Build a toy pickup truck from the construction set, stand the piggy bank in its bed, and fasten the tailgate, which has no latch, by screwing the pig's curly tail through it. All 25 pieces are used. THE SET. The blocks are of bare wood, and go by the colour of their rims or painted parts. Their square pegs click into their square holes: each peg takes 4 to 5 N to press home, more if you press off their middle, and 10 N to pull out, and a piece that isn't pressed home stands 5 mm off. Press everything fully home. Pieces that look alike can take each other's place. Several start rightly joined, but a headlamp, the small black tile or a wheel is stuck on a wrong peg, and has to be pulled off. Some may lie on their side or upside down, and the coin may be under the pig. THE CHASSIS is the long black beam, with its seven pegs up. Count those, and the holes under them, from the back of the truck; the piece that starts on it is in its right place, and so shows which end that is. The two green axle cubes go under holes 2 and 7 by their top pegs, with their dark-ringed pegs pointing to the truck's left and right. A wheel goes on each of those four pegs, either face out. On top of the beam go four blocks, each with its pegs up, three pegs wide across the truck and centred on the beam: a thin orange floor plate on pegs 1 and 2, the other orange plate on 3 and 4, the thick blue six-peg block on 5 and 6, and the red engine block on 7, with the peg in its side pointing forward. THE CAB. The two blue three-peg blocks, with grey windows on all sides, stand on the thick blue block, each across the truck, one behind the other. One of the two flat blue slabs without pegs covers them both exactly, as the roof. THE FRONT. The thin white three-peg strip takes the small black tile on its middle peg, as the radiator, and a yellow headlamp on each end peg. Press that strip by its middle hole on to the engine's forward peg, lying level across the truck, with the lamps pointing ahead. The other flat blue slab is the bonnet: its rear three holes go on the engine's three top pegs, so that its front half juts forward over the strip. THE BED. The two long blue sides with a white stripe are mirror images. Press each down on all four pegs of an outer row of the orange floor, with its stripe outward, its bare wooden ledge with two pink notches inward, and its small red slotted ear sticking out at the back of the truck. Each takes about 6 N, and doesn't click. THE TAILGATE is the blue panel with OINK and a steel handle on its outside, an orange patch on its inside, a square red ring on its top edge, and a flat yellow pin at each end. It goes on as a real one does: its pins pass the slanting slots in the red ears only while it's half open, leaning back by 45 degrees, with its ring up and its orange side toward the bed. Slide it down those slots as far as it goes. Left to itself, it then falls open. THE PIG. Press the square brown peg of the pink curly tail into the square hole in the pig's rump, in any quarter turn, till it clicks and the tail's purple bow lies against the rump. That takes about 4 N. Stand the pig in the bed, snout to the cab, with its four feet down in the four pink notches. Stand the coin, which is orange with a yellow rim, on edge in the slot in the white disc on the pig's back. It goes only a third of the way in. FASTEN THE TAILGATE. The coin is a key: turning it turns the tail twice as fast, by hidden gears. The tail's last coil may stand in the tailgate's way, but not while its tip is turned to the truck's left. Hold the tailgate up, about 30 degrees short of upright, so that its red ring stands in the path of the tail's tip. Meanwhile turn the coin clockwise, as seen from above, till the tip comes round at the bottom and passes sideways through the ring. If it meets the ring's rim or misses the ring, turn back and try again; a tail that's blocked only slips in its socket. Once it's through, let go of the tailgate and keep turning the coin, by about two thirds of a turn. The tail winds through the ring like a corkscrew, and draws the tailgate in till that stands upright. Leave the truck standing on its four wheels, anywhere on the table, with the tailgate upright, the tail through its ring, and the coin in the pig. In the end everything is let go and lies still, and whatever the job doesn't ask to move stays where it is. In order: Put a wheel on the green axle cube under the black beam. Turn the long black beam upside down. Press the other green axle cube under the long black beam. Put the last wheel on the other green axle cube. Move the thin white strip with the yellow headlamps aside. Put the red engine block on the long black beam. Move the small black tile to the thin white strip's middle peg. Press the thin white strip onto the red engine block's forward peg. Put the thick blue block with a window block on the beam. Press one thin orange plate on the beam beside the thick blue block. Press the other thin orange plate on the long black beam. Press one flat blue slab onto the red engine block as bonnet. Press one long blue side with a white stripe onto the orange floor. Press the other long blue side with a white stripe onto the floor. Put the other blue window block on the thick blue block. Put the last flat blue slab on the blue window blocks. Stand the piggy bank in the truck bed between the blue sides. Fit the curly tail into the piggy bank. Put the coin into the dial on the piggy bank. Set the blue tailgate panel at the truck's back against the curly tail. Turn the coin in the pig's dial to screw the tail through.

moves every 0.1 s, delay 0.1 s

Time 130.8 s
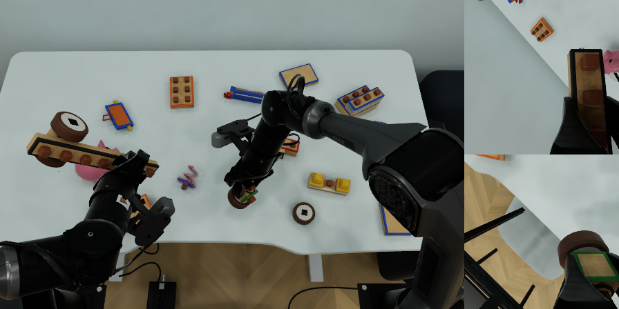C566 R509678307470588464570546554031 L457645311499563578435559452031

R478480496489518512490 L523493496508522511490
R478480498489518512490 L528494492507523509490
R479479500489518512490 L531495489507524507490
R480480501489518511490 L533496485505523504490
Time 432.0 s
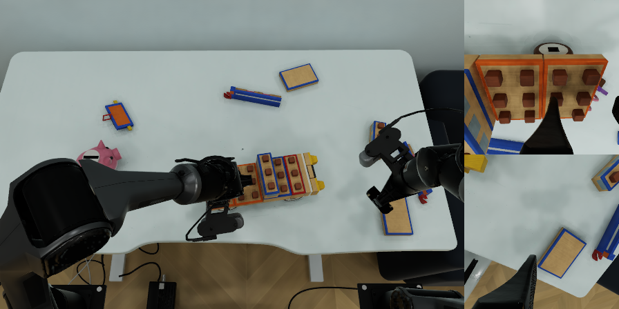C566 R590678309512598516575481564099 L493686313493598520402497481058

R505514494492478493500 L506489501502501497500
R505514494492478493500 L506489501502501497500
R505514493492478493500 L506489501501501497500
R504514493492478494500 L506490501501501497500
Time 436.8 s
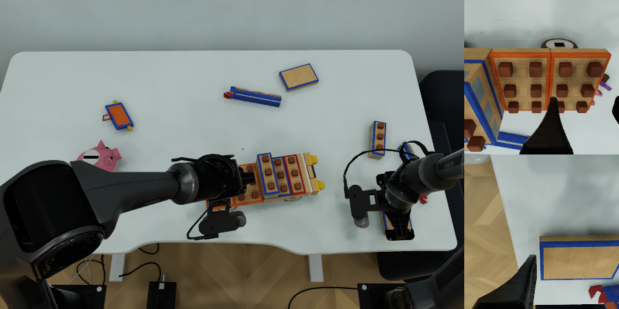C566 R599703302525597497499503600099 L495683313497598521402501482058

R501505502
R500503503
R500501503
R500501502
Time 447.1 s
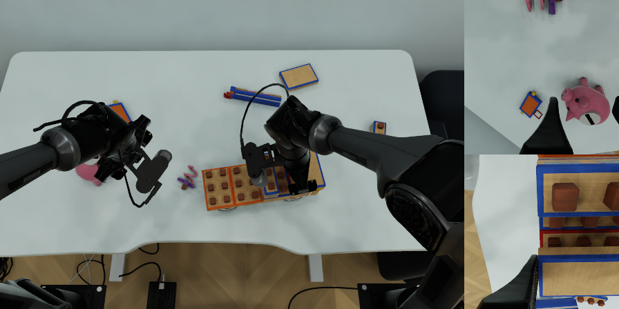C566 R542680321525597502483502599095 L451670324496597522446517417058

R499498500
R499498500
R499498501
R499498501
R499498501
R499498501
R499498501
R499498500
R499498500
hold
R498501500
R497503500
R496505500
R496505500
R497504501
R498503502
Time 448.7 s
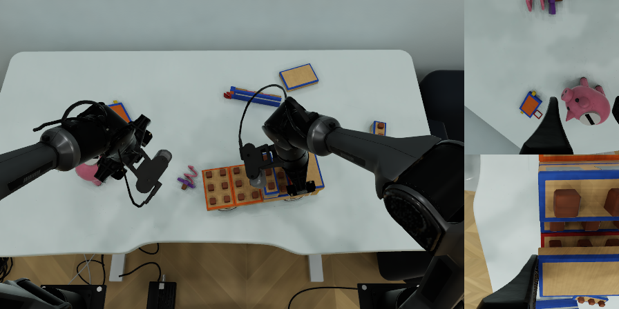C566 R542681321525597502484502599095 L451670324496597522446517417058

R498503502
R498503502
R498503502
R498503502
R499503501
R499503501
R499502501
R499502501
R499502501
R499502501
R499502501
R499502501
R499502501
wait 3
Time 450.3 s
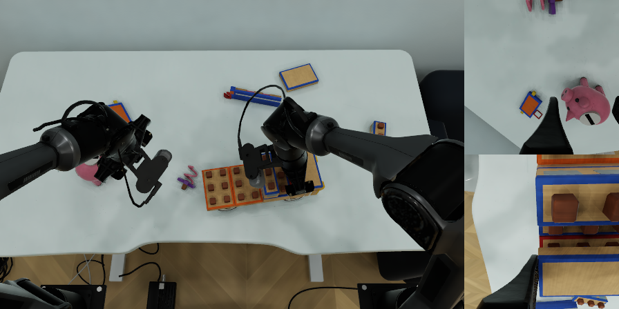C566 R541681321524597502483502599095 L451670324496597522446517417058

hold
R500502500
R499504500
R499506501
R499507501
R500504500
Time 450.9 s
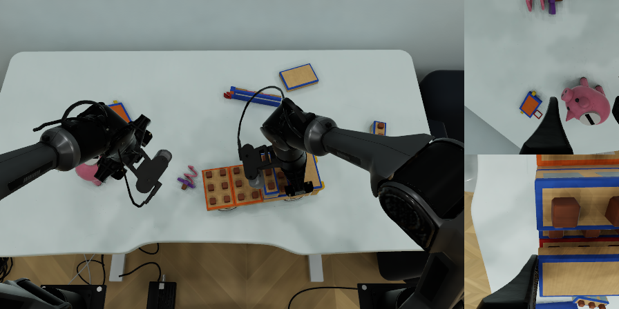C566 R541683321525597502484502599095 L451670324496597522446517417058

R500503500
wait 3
R500502499
R500503498
R501507496499499500490
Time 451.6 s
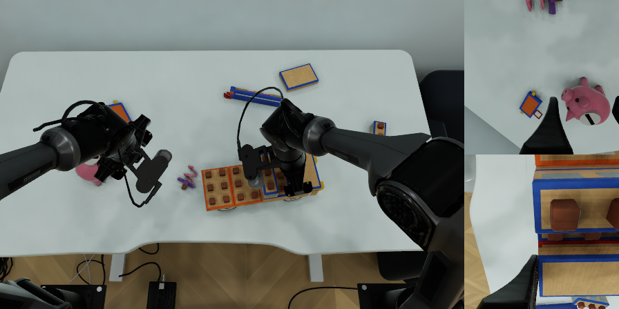C566 R541684322524597502484502599095 L451670324496597522446517417058

R501509494498499499490
R502512493497500499490
R502512493497500499490
R503515492496500499490
R504518490496500498490
R504521489495500498490
R504522488495500498490
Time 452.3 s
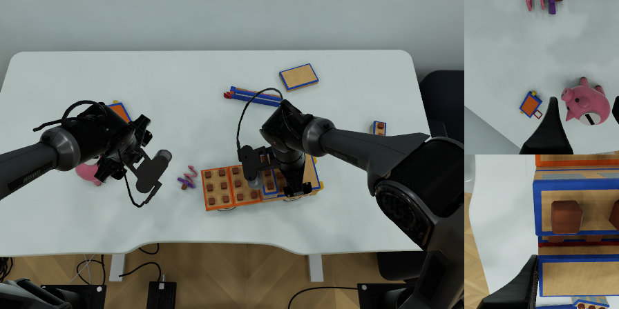C566 R540684321524597502484502599095 L451670324496597522446517417058

R505524486494500498490
R506526484494501498490
R507526483493501497490
R507528482493501497490
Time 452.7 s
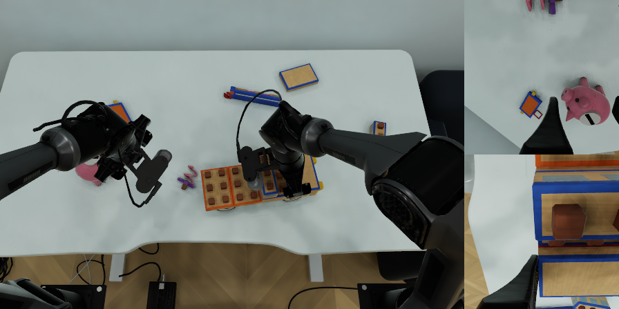C566 R540685321524597502483502599095 L451670324496597522446517417058

R508531480492501497490
R508532479491501497490
R509534477491502497490
R510536475490502497490
R510536474490502497490
R511539472489502496490
R500500500500500500490
hold
R502507496
R502508495
R502505497499500499514
R501501499499500499505
R501502499
hold
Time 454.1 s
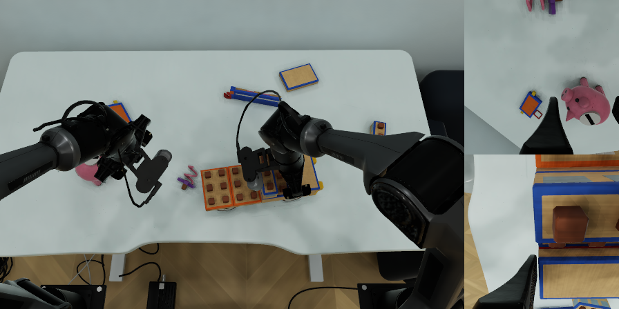C566 R540686321525597502484503599099 L451670324496597522446517417058

hold
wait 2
R497485499
R493471498
R487456504500502504500
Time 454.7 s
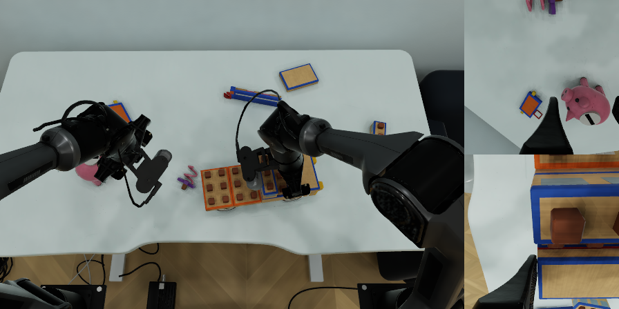C566 R540685321525597502484502599099 L451670324496597522446517417058

R482448510500503508500
R480457520498505513500
R481469527497507515500
R488483523496506513500
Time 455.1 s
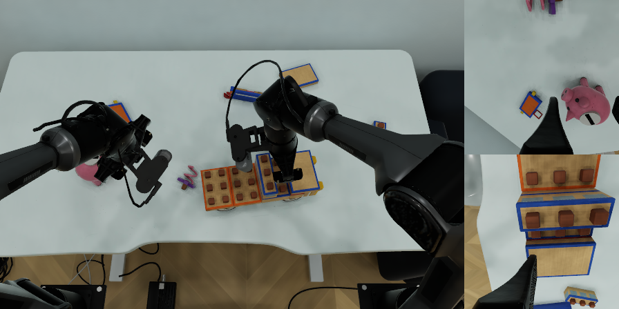C566 R531670328512599501489500599099 L451670324496597522446517417058

R491493526496506513460
R491498531496505514460
R493499528497505512460
R495501531497505513463
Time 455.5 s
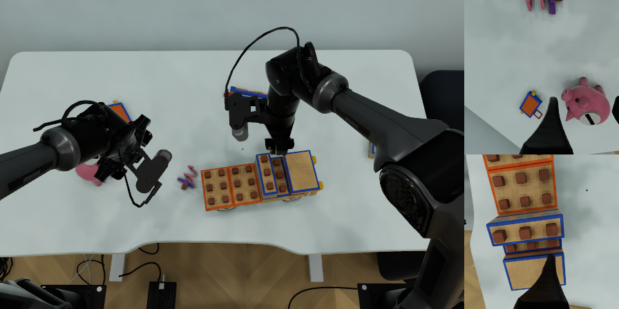C566 R527668338497600498496502600052 L451670324496597522446517417058

R495503534497505514475
R497504533498504514491
R499506535499504514500
R501508538500504514500
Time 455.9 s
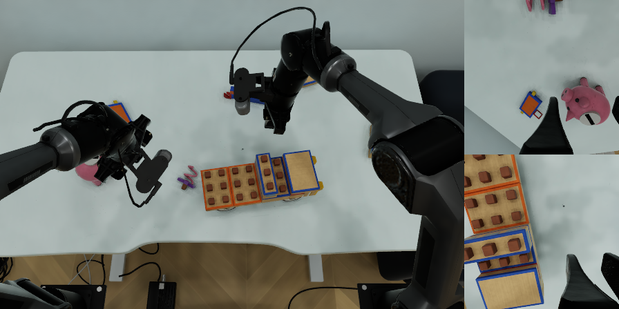C566 R526671348482598496502504600028 L451670324496597522446517417058

R501508540501505514500
R504511540502505514500
R505513540503505514500
R506514541503505514500
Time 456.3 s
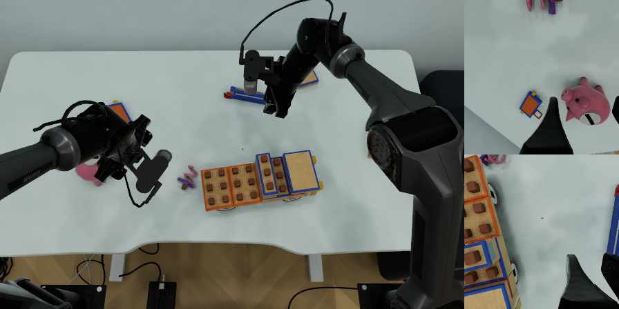C566 R526676360467595498507505600028 L451670324496597522446517417058

R507517540504505513500
R508519538505505512500
R508519535505505511500
R506512526504504508500
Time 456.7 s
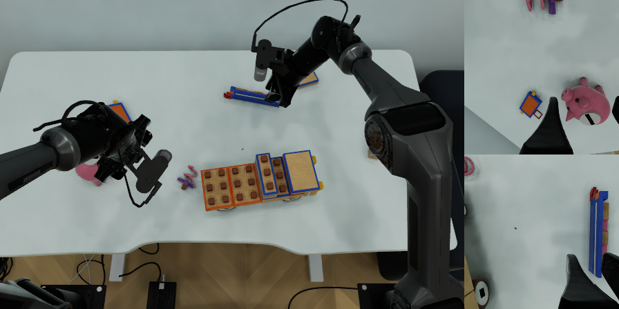C566 R528684372455589503513503599028 L451670324496597522446517417058

R503511520503503506500
R501511516503502504500
R500512514503502504500
R501511512503502503500
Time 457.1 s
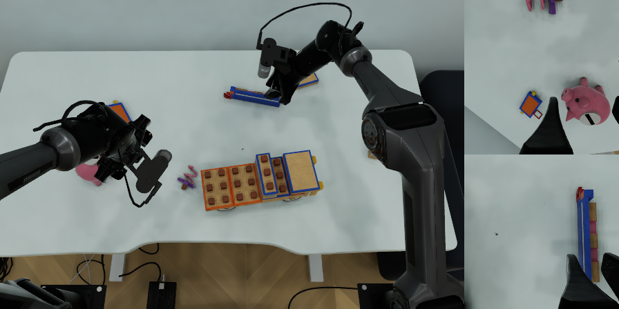C566 R527689376451587505515502599028 L451670324496597522446517417058

R502508511503502503500
R502505510503501502500
R502504510502501502500
R502503509502501502500
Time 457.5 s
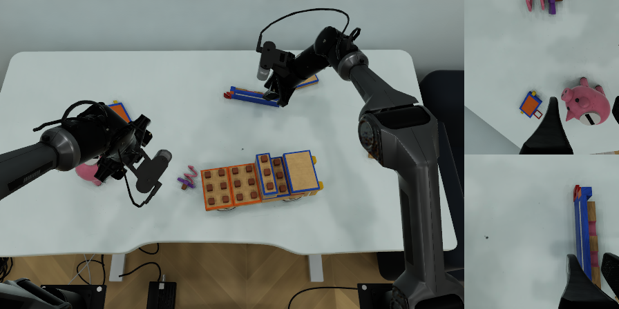C566 R527692378450586507516502599028 L451670324496597522446517417058

R502504509502501502500
R502503507
R503500507
R503498506
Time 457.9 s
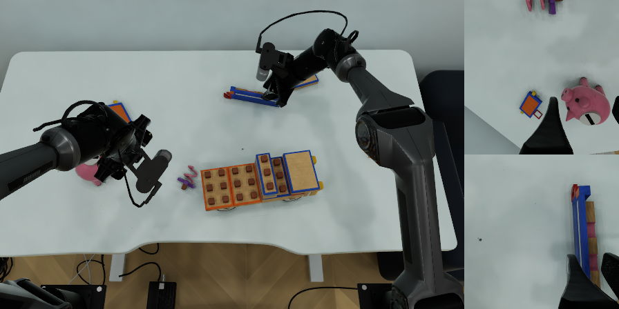C566 R526695379449586507517502599028 L451670324496597522446517417058

R504496505
R504496504
R504497504
R504496504
R503496504
R503497504
R503497504
R503496504
R503496504
R503496504
R503496504
R503496504
R503497503
R503497503
R503497503
R503497503
R503497503
R503497502
R502497502
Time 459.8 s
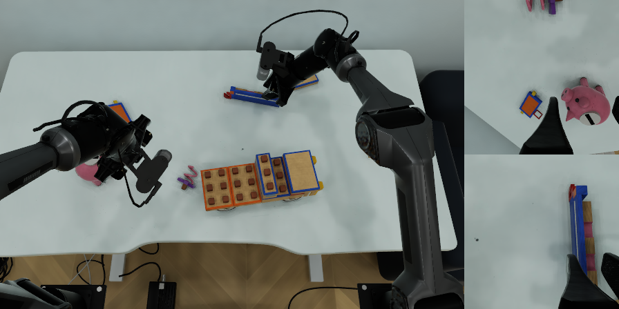C566 R527695380448585508517501599028 L451670324496597522446517417058

R502497502
R502497502
R502497502
R502497502
R497504502
R492510502
R492510501500500501500
R491513501
R490512501
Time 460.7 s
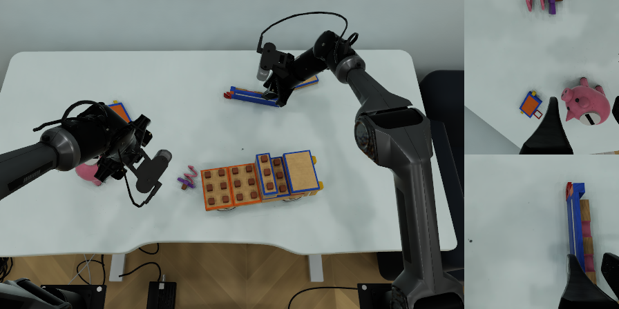C566 R527697381448585509518500598028 L451670324496597522446517417058

R489512502
R490508500
R491507500
R491507500
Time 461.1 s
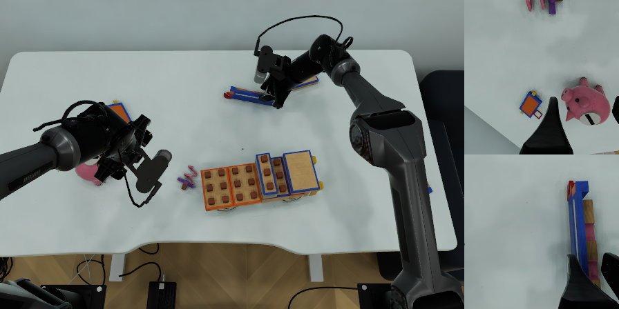C566 R525701382448585509517500598028 L451670324496597522446517417058

R491508500499500501500
R491509500
R491508499
R492505498
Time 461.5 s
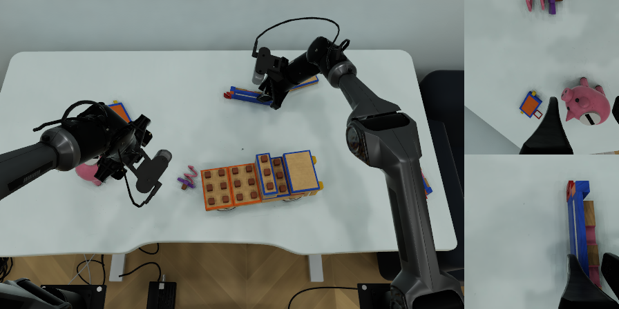C566 R524703383447584510518500598028 L451670324496597522446517417058

R493503497
R494501497
R495501497
R495501497
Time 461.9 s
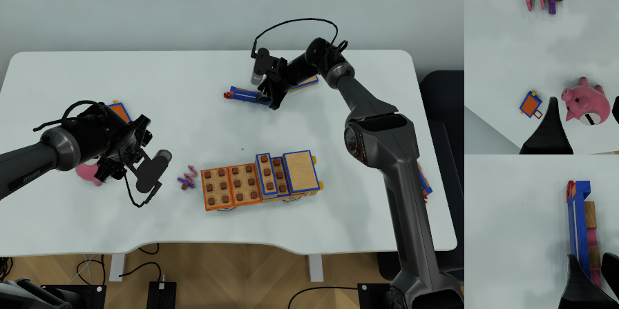C566 R523703383447584510518500598028 L451670324496597522446517417058

R495501497
R496501498
R497501498
R497501498
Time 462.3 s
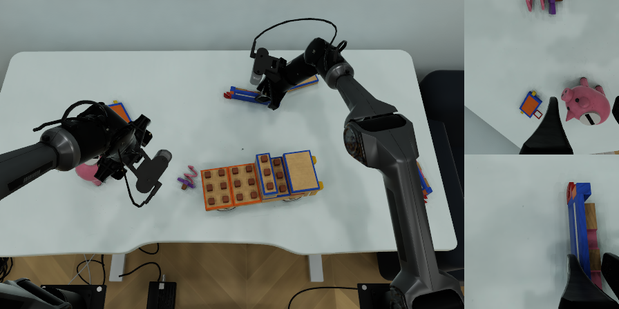C566 R523703383447584510518500598028 L451670324496597522446517417058

R497501497
R497501497
R497501497
R497501497
R497501497
R497501497
R497501497
R497501497
R498501498
R498501498
R498501498
R498501498
R498501498
R498501498
R499501498
R499500498
R499500498
hold
R498501497498499500500
R497501496
R497501496
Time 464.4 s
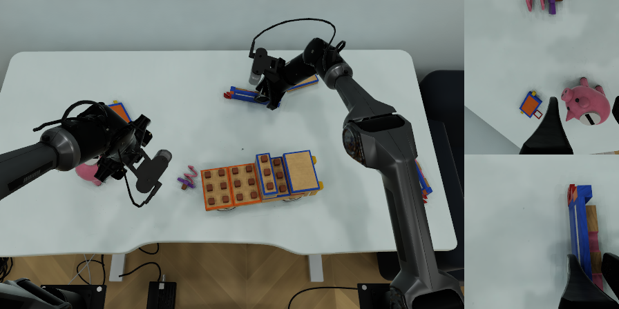C566 R522703383447584509518501598028 L451670324496597522446517417058

R498501496
R499501497
R500501498
R501501498
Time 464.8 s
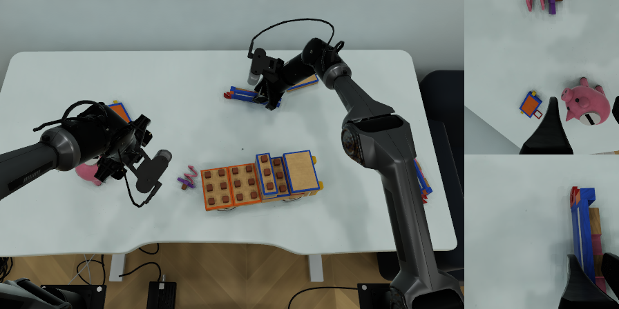C566 R521703383447584508517501598028 L451670324496597522446517417058

R501501498
R501501498
R501501498
R501501498
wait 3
R501501499499500499472
R501500499499500499472
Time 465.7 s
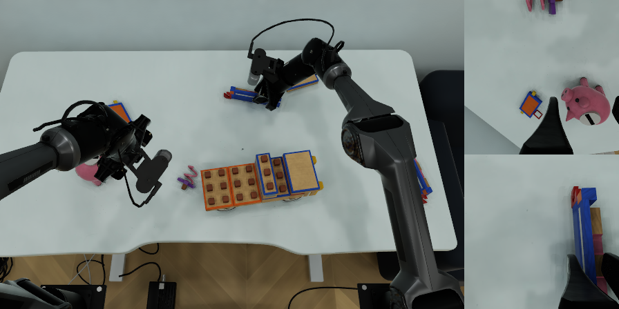C566 R521704382447584508517502598014 L451670324496597522446517417058

R500500500500500499486
R500500500500499499495
R500500500501499500495
R500500500500500500495
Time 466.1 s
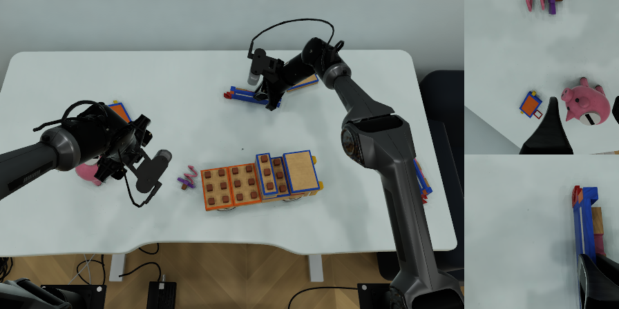C566 R521703382447584507517503598006 L451670324496597522446517417058

hold
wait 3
R498487498 L489498499501493498500
R495473495500499500495 L479495498501486497500
R486465488500497500495 L474494496502482496500
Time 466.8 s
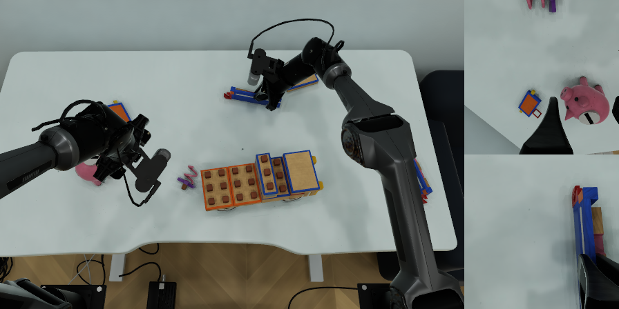C566 R521702381447585506517504598006 L448670324495597523451518414058

R479461482501495500495 L476494494502482495500
R476466480501495501495 L480495494501484495500
R476472475501495501495 L481495494502485495500
R477474474501495501495 L481495493502485495500
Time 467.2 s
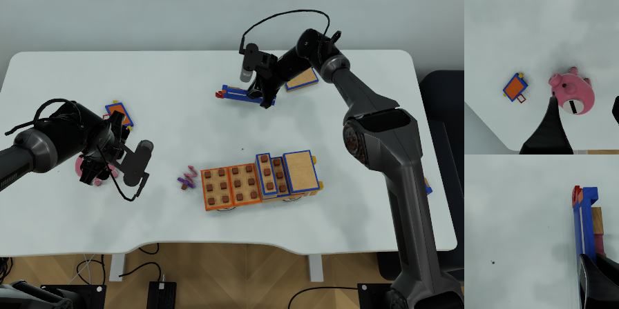C566 R515692374447585502512505599006 L441668323495597523469521407058

R478476476502496501495 L482496493502486496500
R477475476503496501495 L482496493502485495500
R478475473503496501495 L482496493502484495500
R480477473503496502495 L483495493503485495500
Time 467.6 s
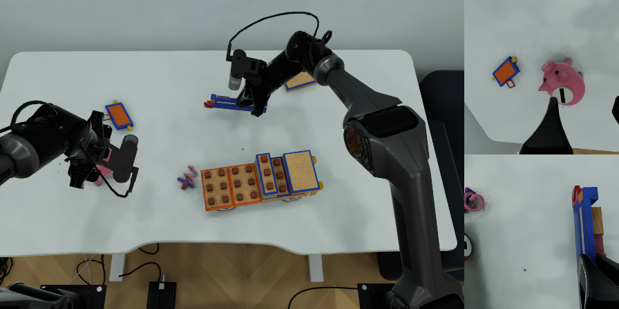C566 R508685364447585499507506600006 L434667321495597525485524404058

R481478471503495502495 L490497494502490497500
R483479469504495502495 L496498496501495498500
R484480471503496501495 L500499498
R486481469503496501495 L501500498
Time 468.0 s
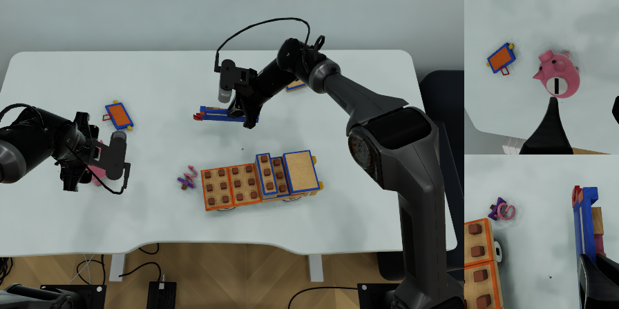C566 R503680353447585496501506600006 L432666320495597525494525403058

R487482466503496501495 L501499498
R489483467503496502495 L500499498
R490485466503495502495 L500499498
R492485464503495502495 L500499498
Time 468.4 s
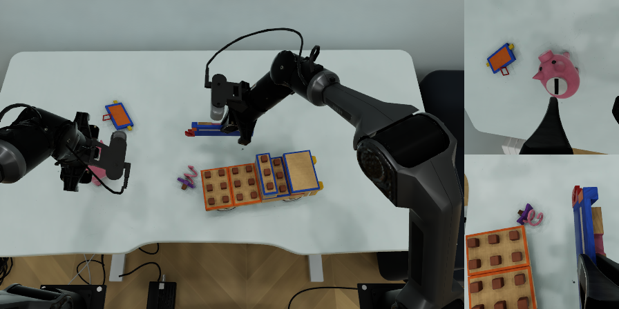C566 R500676340447585493496505600006 L432666320495597525494525403058

R494487466503496501495 L501499498
R496488464503496501495 L501499498
R498490463503496501495 L501500498
R499491465503496501495 L500500498
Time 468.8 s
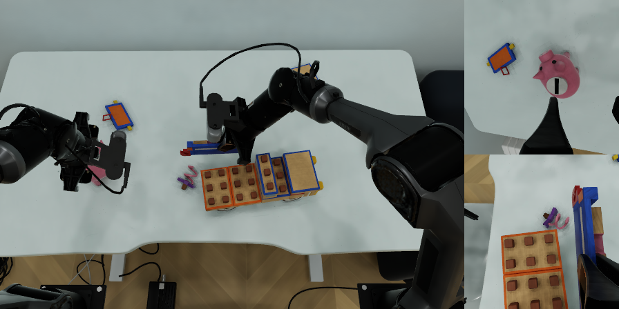C566 R500673327448585491491505599006 L432666320495597526494525403058

R501493464503496501495 L500500498
R503495465503496501495 L501500498
R503496467503496500495 L501500498
R502497478503497501495 L501500498
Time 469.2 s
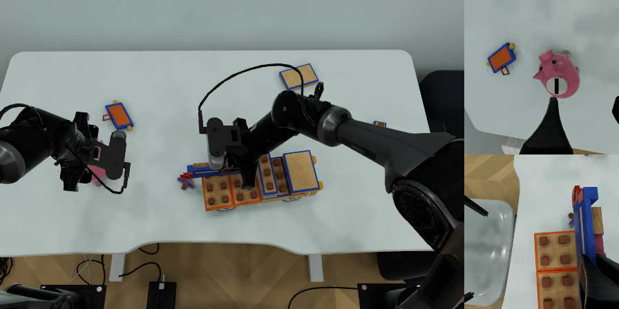C566 R501672314449585489486504599006 L432666320496597526494525403058

R503499484503498501495
R504502488 L500500498
R504503489502499501495
R503503490
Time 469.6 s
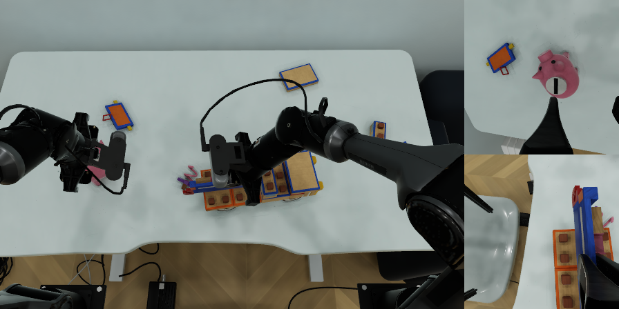C566 R503673308449586489484504599006 L432666320496597526494525403058

R502501492502499500495
R502501494
R502501495
R502501495502499501495
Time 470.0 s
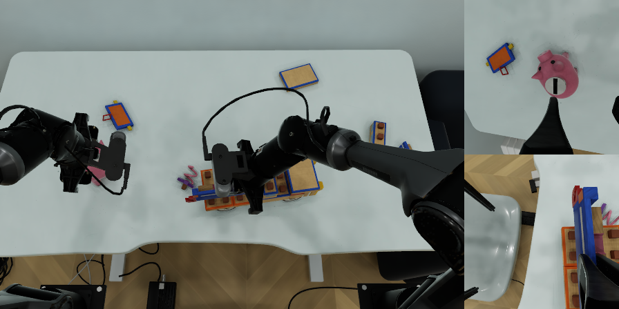C566 R504674306450586488483504599006 L432666320496597525495525403058

R502501495
R501499496
hold
R499498501
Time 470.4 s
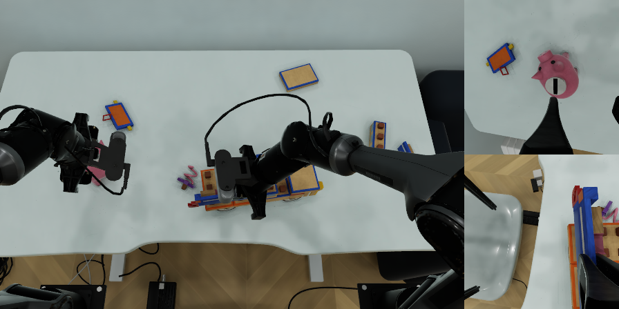C566 R505675303450586488483504598006 L432666320496597526495525403058

R498498502
R499498502
R499498502
R499498502
R499498502
R499498502
R499498502
R499498502
hold
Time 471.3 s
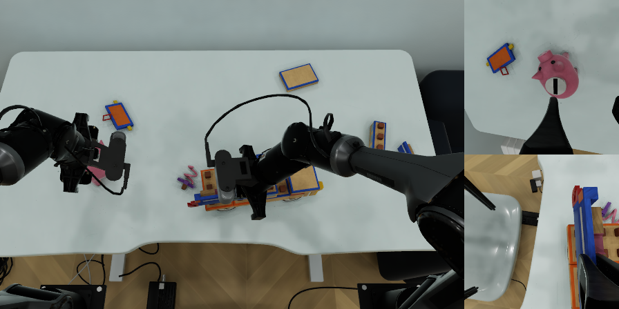C566 R505674304449586489483502598006 L432666320496597526495525403058

hold
hold
R501505501501499500495
R503510501
R503509501
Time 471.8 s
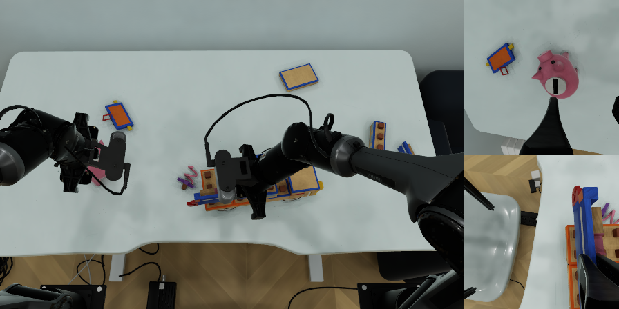C566 R505674304449585490482501598006 L432666320496597526495525403058

R502512501
R502513501
R502514501500501499495
R502512500
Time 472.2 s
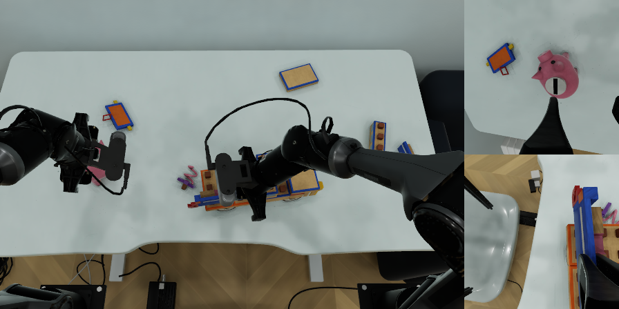C566 R505677304449585490481500598006 L432666320496597526495525403058

R503511500
R503511501
R504512500
R503511500
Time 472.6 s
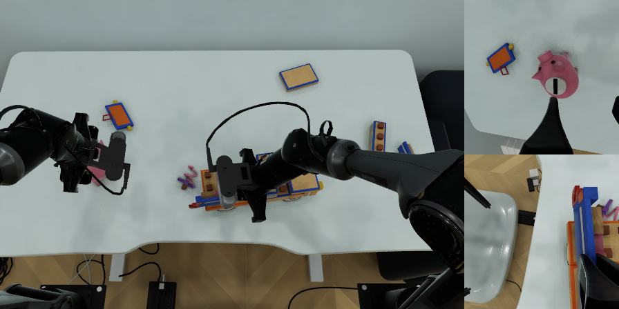C566 R505680304449585491481499598006 L432666320496597526495525403058

R503508500
R503506501
R503505501
R503505501
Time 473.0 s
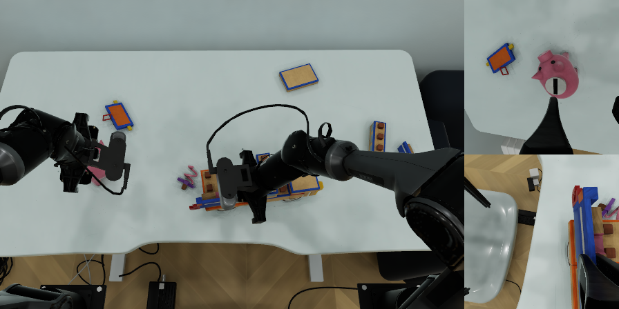C566 R505681304449585491481499598006 L432666320496597526495525403058

R503505501
R503505501
R503504501
R503504501
R503504501
R503504501
R503505501
R503504500
R502502500
